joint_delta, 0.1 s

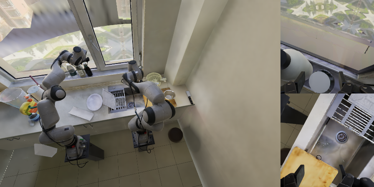R joints 32 -37 -26 -142 -17 107 -106, 374 -350 340, 0 -1 -100, 86 51 -1, 67. L joints 8 45 -40 -58 51 115 -54, 840 200 374, 49 19 -85, 36 -93 0, 66. Camera -376 -274 1322, 56 -10 -82, -18 -98 0

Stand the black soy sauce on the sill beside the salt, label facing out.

R500500500500500500500499 L498500501503500499501500
